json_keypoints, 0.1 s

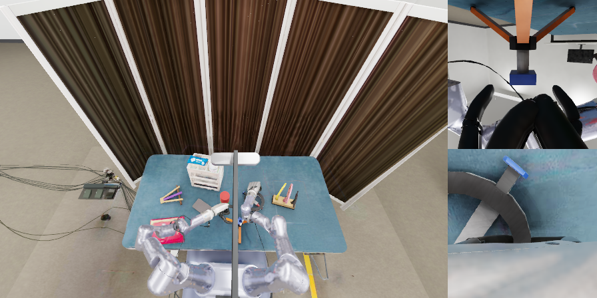R 531 -182 25, -3 -4 -100, 100 -7 -3, 17, tips -12 98 109, -31 110 139, -31 74 86, -43 74 67, -58 71 57. L 325 -27 119, -48 -86 -18, 88 -48 0, 70, tips 25 83 132, 44 139 146, 34 77 77, 47 83 63, 62 81 51. Camera -63 18 1289, 62 2 -79, 3 -100 0
{"right": {"points": [534.9, -177.3, 145.1, 512.7, -180.7, 25.7, 550.0, -183.4, 24.8], "thumb": [-12.2, 98.3, 109.2], "index": [-31.0, 110.5, 139.3], "middle": [-31.1, 74.1, 86.0], "ring": [-42.6, 74.4, 67.1], "little": [-58.5, 71.3, 57.2]}, "left": {"points": [382.0, 76.4, 139.9, 364.2, -48.7, 118.7, 285.4, -5.1, 118.8], "thumb": [25.5, 83.2, 132.1], "index": [44.3, 138.6, 145.5], "middle": [33.7, 76.9, 77.0], "ring": [46.7, 83.4, 62.7], "little": [61.5, 80.9, 51.3]}}

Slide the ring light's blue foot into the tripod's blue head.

{"right": {"points": [534.3, -179.1, 144.1, 520.9, -182.7, 24.5, 540.9, -184.2, 24.0], "index": [-30.9, 109.7, 139.0]}, "left": {"points": [382.0, 76.5, 139.8, 363.1, -48.1, 118.7, 286.5, -5.8, 118.8], "thumb": [25.5, 83.0, 132.3], "index": [44.3, 138.9, 145.5]}}
